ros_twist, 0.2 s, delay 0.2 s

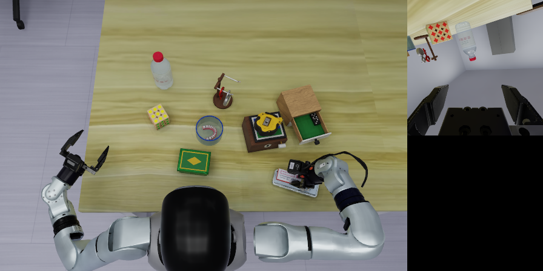R 193 -265 50, 9 34 -94, -96 27 1, 33. L 254 313 125, 89 -46 0, 45 86 26, 79. Camera -32 7 975, 35 0 -94, 4 -100 2

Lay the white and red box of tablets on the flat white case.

right_twist: {linear: {x: 0.002, y: 0.000, z: -0.002}, angular: {x: 0.00, y: 0.00, z: 0.00}}
right_gripper: {position: 0.022}
left_twist: {linear: {x: 0.000, y: 0.000, z: 0.000}, angular: {x: 0.00, y: 0.00, z: 0.00}}
left_gripper: {position: 0.080}
